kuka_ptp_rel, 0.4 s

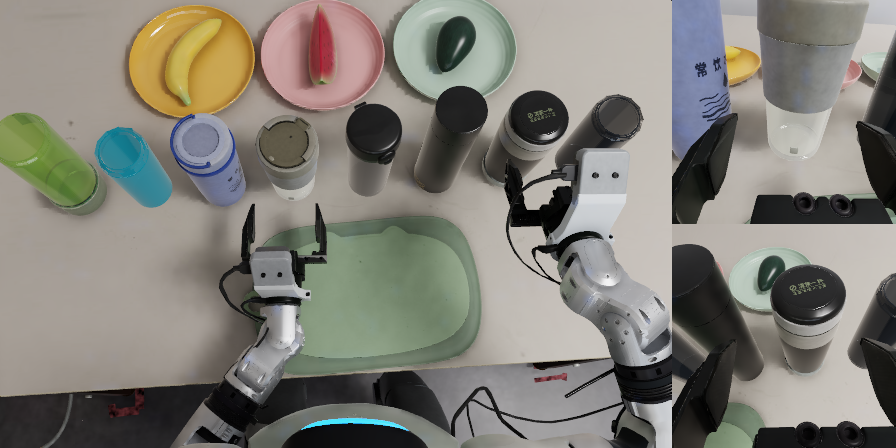R joints -16 -73 -9 -21 104 46 -34, 346 -236 217, 90 6 -43, 3 -100 -7, 82. L joints 0 19 -33 -12 -14 1 36, 334 84 84, 100 -1 -2, -1 -100 0, 82. Camera 76 16 939, 27 0 -96, -1 -100 0

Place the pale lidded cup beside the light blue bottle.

R: GRIP(82.2)
L: PTP_REL {A1 5.91, A2 4.34, A3 0.37, A4 -9.75, A5 -0.30, A6 2.30, A7 0.98}
L: GRIP(82.2)
